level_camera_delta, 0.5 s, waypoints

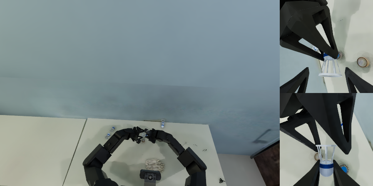R 71 1143 563, -61 71 35, 34 -17 93, 22. L 38 1136 576, 84 49 25, -32 81 -49, 61. Camera 1257, 1 73 68, 100 -1 0

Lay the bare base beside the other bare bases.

R499499499501500500489 L499506501499499500466
